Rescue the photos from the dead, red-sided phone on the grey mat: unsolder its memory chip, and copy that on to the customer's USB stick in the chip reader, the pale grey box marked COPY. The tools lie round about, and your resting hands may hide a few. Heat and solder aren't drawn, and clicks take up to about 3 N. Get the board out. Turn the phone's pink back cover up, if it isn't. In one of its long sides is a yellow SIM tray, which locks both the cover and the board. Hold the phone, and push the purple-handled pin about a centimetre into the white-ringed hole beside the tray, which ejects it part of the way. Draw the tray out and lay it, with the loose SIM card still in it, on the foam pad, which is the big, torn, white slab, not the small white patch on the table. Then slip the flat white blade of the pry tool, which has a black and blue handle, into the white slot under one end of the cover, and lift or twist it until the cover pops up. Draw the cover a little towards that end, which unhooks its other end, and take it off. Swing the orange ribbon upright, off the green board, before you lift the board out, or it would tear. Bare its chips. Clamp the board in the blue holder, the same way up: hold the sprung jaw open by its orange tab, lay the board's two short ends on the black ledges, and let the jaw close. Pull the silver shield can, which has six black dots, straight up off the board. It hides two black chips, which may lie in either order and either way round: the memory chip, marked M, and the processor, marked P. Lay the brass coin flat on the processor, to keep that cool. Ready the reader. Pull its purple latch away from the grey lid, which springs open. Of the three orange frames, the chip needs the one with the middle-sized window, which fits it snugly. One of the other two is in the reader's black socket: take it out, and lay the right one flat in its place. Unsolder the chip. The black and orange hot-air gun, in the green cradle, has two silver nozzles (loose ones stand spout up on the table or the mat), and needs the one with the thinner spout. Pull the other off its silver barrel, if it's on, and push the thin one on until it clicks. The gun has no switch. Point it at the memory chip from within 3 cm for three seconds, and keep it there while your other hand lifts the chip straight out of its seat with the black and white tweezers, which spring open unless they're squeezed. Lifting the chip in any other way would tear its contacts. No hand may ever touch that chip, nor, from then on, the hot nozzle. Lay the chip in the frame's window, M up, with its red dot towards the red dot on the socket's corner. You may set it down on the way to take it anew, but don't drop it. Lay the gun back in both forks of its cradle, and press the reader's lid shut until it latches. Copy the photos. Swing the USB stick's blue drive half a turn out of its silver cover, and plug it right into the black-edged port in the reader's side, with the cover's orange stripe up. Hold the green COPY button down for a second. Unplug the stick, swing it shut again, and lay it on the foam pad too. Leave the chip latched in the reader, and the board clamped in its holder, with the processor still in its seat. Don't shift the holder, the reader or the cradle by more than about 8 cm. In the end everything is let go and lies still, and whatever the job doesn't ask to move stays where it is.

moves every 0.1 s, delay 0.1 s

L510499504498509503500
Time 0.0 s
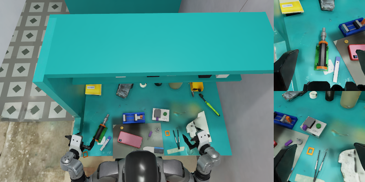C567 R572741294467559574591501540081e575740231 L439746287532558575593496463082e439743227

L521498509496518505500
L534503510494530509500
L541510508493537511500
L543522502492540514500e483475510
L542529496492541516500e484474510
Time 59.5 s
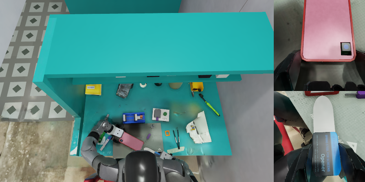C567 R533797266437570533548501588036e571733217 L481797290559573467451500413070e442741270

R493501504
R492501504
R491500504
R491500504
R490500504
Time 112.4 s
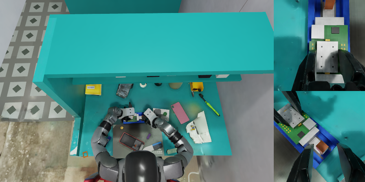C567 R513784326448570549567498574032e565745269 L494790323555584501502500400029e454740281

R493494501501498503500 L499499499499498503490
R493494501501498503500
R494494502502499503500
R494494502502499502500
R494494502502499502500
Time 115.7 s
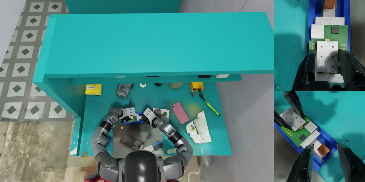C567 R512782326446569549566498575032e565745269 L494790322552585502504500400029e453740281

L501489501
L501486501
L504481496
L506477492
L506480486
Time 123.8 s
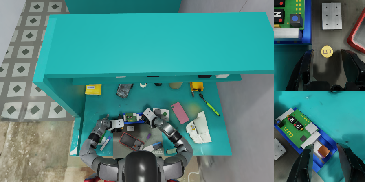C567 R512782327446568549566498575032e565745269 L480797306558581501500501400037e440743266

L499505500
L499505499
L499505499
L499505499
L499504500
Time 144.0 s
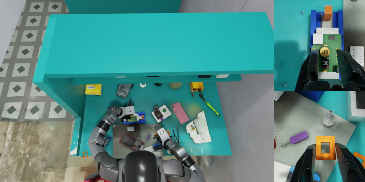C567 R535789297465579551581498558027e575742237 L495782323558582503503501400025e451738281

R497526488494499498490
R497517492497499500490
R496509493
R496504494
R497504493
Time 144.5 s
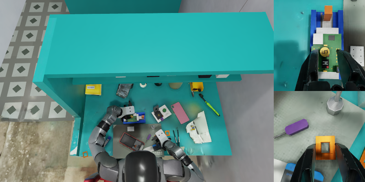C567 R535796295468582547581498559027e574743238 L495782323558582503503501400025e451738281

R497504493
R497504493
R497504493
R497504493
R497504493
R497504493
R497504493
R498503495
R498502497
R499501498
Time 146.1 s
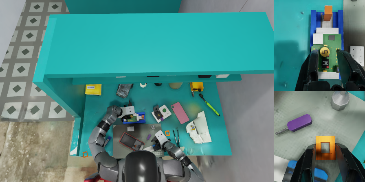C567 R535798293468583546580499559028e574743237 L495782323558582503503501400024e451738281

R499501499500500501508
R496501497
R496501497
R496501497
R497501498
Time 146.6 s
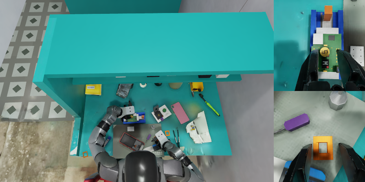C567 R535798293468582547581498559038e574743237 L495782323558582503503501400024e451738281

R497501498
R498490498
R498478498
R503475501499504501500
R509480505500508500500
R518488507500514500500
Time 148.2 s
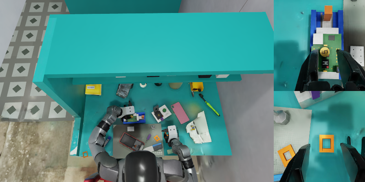C567 R553790300492583555599500515043e568747234 L495782323558582503503501400024e451738281

R502505501
hold
hold
hold
R501505499
R501510497
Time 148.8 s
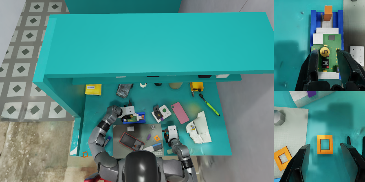C567 R553792300492583555599500514043e568747233 L495782323558582503503501400024e451738281

R501515497
R501516499
R501516501
R500515500
R500509501
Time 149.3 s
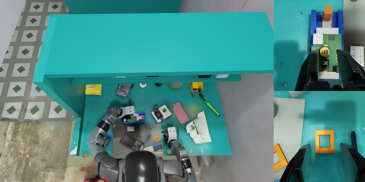C567 R554798299492583556599500514043e568747232 L495782323558582503503501400024e451738281

R500506499
R500505496
R501505495
R501505495497500499500
R500505495497500499500
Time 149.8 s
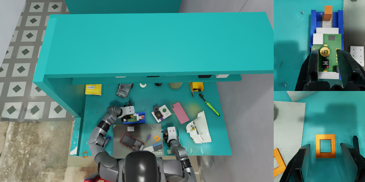C567 R553799301492581558599500514043e567747232 L495782323558582503503501400024e451738281

R501505495497500499477
R501505495497500499477
R503505495497501499487
R503505495497501499493
R504505495497501498493
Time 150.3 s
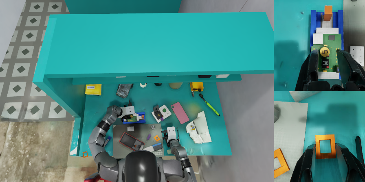C567 R552799301491581558599501515027e567748233 L495782323558582503503501400024e451738281

R503505495497501498493
R503505495497501499490
R503505495497501499490
R503494496498500499490
R503483496
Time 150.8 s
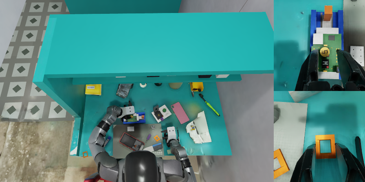C567 R553799301491581558599500514027e567748233 L495782323558582503503501400024e451738281

R496471512503495497490
R487463532511491497490
R484468535510489497490
R484475529507489497490
R484481523503489497490
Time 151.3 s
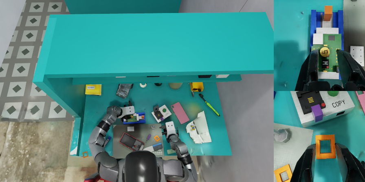C567 R550787310490576564597494524027e569748240 L495782323558582503503501400024e451738281

R484483522502489497490
R484488526497488496490
R485493529493486494490
R490502523489488493490
R496510515487491492490
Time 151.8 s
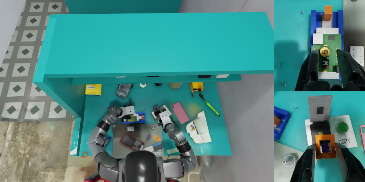C567 R542779323483577562590486541027e569746257 L495782323558582503503501400024e451738281

R498516513486492493490
R500518515486492492490
R502520510491495494490
R503519506496499496490
R503510504
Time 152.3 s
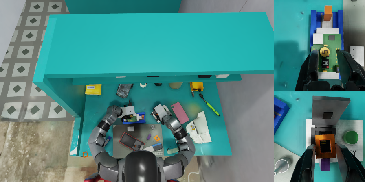C567 R540787328485588545583487554027e567741271 L495782323558582503503501400024e451738281

R501501505
R502498504
R502497503
R502497503
R502497503
R502497503
R502497503
R502497503
R502497503
R502497503
R502497503
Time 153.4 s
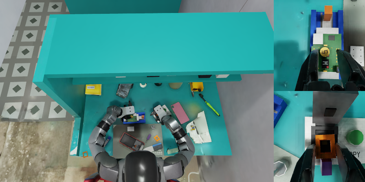C567 R540789328485588544583486555027e567742271 L495782323558582503503501400024e451738281

R501498503
R501498503
R501498502
R500498501
R499498502
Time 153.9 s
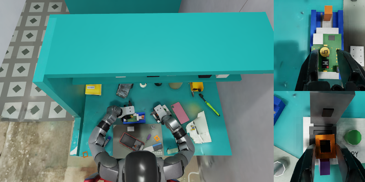C567 R540789328486588545583486554027e567741271 L495782323558582503503501400024e451738281

R499498501
hold
R499499501
R499499501
R499499501
R499499501
R499499501
hold
R498502502
R498505503500501500490
R498507502
R498506501
R499503501
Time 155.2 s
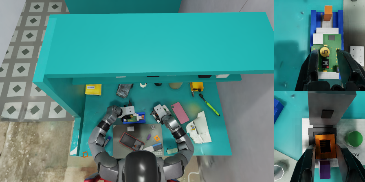C567 R540790329486588545584486553027e566742272 L495782323558582503503501400024e451738281

R498502500
R496501500
R494501501
R494501501
R495501501
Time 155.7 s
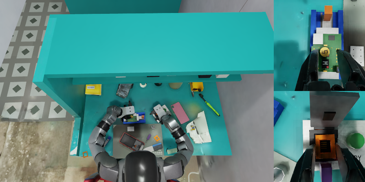C567 R539791329486588545584486553027e566742272 L495782323558582503503501400024e451738281

R497502500501500504490
R497502500502500508490
R497501501503500511490
R498501501502501512490
R498501501502500511490
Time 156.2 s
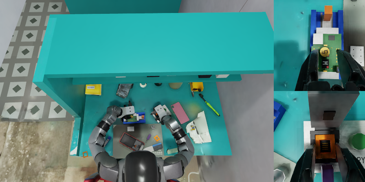C567 R539792330480586547585491552027e567743270 L495782323558582503503501400024e451738281

R499502500502500510490
R498501500501500506490
R499500501501501503490
R499500500500501501514
R498500500500500502511
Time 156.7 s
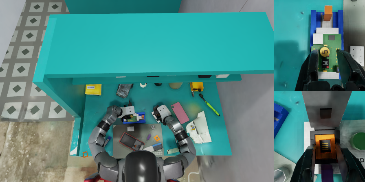C567 R539792330472583548585499552028e568743268 L495782323558582503503501400024e451738281

R498501500500500501507
hold
hold
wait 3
R499493499
R500485499
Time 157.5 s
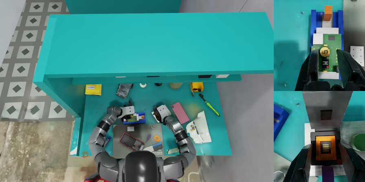C567 R539792330472583548586499552037e568743268 L495782323558582503503501400024e451738281

R499482499
R498482500
R498488501
R499493501
R499496501
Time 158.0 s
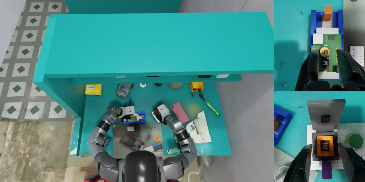C567 R539787329472583548586499552037e569742268 L495782323558582503503501400024e451738281

R499496501
R499497501
R500497501
R500497501
R500497501
R499497501
R499497501
R499497501
R499498501
R499498501
R499498501
R499498501
R499498501
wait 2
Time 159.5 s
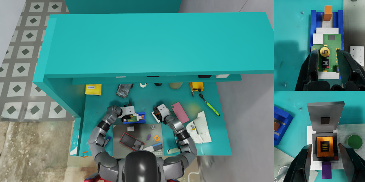C567 R539786330472583548586499552037e569741268 L495782323558582503503501400024e450739280

hold
L488499496500492500500
L476498491500485500500
L463495484501476499511
L458492482501471498511
L459490483502472498510
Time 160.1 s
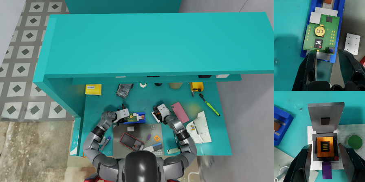C567 R539786330472583548586499552037e569741268 L485783317555583513524499403031e443740272

L465489487503475498505
L473490492503481498505
L478492494502485499500
L465493489502478499505
L450495481501469500500
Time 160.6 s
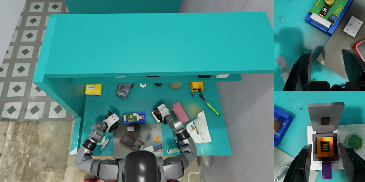C567 R539786330472583548586499552037e570741268 L471781310548582532555500417041e435741255

L444492480502466500506
L446488484504467500500
L454493486503472500500
L460498488502477500500
L475506493501486501500e509507484
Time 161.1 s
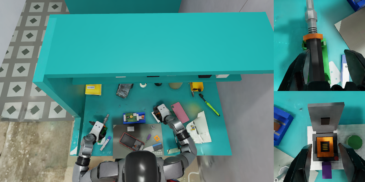C567 R539786330472583548586499552037e570741268 L451780300530581550587499450047e435742237

L487513496501493501500e508508491
L493511498
L497507497
L499505495
L499505495
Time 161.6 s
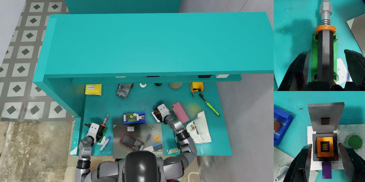C567 R539786330472583548586499552037e570741268 L447782300525580555591500458047e437744233

L499504495
L499504495
L499505495
L499505495
L499504495
L499504495
L499504495
L499504495
L499504495
L499504495
L499504495
L499504495
L499504495
L499503497
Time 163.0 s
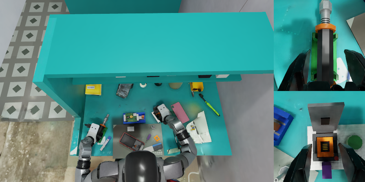C567 R539786330472583548586499552037e570741268 L447783300525580555591500458047e437744233

L500502498
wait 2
R489494493497496508500 L500506499
R479488485494493516500 L500511499
R466481477491489525500 L499515499
R459478471490487530500 L498516500
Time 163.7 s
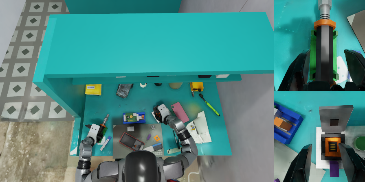C567 R535783327460581543582511556037e571741268 L447785299525580554591500458047e438745233

R462480473491488528506 L498516500
R468482477492490524506 L499515500
R472483480493492522500 L499509500
R472485479493492522500 L500504500
R469484476493491526500 L500500501
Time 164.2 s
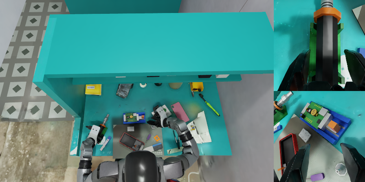C567 R520775316428565523562546563043e572741266 L446791299525581554591500458047e439746232

R465483473492489528500
R469487476492490525500 L500500500500500500464
R475491480493491520500 L500500500500500500464
R477495481494492517500 L500500501500500500478
R476496480494492517500 L500500500499500500485
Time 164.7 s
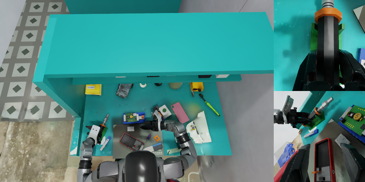C567 R507769306408538506533570564043e569744264 L446791299524581554591501459028e439746232

R476499481494493515500 L500500500499500500485
R479503483495494512500 L500500500500500500485
R482507486497496506500 L500489500
R484509489498498502500 L500478500
R490508492 L508468497505504500490
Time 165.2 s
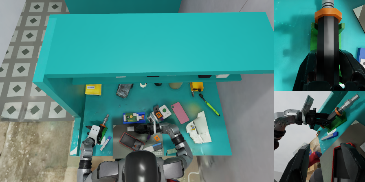C567 R498768299402521496514578561043e565748263 L446790299524581553591501459028e439745231

R495505495 L516464494510509500490
R498503496 L529472489518516500490
R498503496 L538477489525520501490
R498503496 L535484492525519501490
R498503496 L529488495522517501490
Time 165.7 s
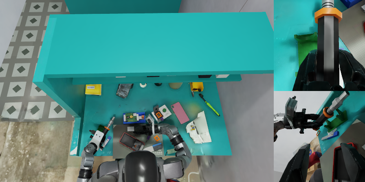C567 R497769299402521496514578561043e564748263 L455781293533571562583509445028e441742221

R498503496 L530493493523518501490
R498502496 L533499487525519500490
R498502497 L539504484526520500490
R499501498e496503497 L541508482526520501490
R499501498 L536509483519515501490
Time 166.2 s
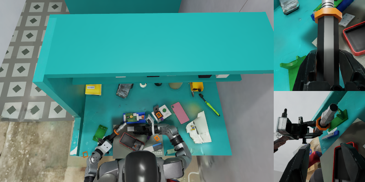C567 R496769298402521496514578561043e564749263 L468781289548548573566535434028e448741214

L529508485514512500490
L518503491508506499490
L510500495504503498490
L506497498
L504498499
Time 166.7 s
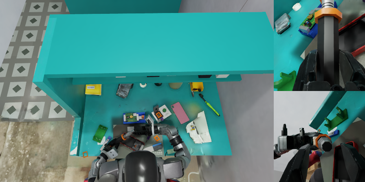C567 R496769298402521496514579560043e563749262 L476784285556538573556547432028e451744214

L504498499
L503498499
L503497500
L503497500
L503497500
L504497500
L504497499
L503497500
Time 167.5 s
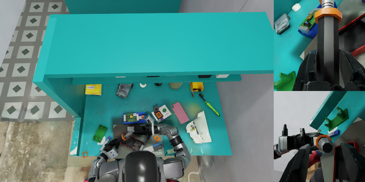C567 R496769298402521496514579560043e563749262 L476784285557538573556547432028e451744214

L502497500
L502498500
L502498500
L502498500
L502498500
L502498500
L502498500
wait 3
R496502498
R492504495498500501500
